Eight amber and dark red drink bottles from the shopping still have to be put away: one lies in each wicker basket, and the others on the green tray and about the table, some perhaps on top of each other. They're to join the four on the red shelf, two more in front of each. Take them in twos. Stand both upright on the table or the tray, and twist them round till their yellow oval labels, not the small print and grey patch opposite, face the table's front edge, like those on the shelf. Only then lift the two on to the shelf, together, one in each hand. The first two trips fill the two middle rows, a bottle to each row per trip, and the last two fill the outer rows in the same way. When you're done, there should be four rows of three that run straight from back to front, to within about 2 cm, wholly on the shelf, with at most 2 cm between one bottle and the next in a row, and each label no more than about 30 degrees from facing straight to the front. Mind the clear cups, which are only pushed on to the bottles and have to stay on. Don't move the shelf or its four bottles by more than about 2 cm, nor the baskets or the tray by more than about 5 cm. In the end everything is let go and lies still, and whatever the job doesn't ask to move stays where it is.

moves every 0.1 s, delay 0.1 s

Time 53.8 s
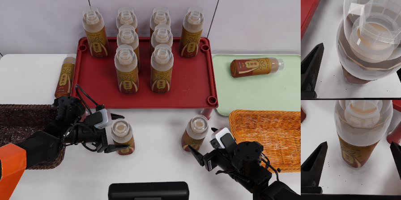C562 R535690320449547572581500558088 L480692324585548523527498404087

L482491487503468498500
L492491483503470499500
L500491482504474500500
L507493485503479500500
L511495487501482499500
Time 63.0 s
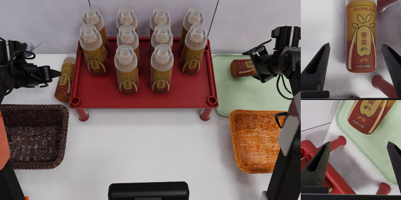C562 R583690384484582555540557428078 L416695376526581553595470498070

R529521509494524510500 L509507500
R515513504496513505500 L503500500
R506505502499504501500 L502499500
R501502500 L502499500
L502499500
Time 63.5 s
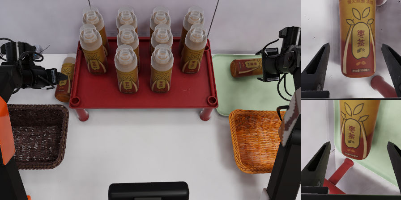C562 R592697387489585552511553416078 L419699376528582549595470497070

hold
hold
hold
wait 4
R499507505 L501508498
R498515509 L502516496
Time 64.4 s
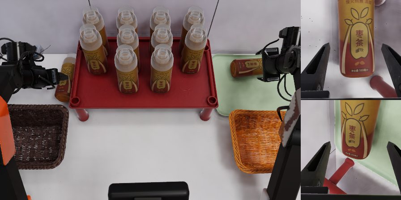C562 R592696388489584553510554416078 L420699376528582550595470496070

R498521511 L503519493
R496526511 L503516492
R497524511 L503512497
R497522510 L502509502
R498519508 L502509505
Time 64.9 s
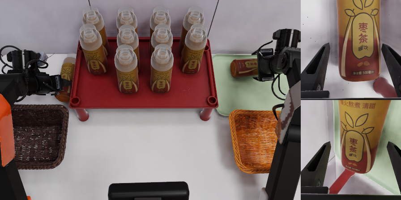C562 R592704392490584553510554416078 L421705374529582550595469496070

R498515507 L502510505
R498511506 L502512504
R498509505 L501512504
R498507503499500500493 L501511504
R499505503499500500493 L501511504
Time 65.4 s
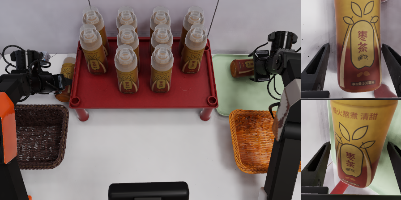C562 R591709395490584552510553416077 L422708376529581551595469496070

R499503502500500500492 L502512504
R499503501 L502512504
R499502501500499500480 L502512504
R499501501500499500482 L501512504
R499501501500500500485 L500509503499500500480
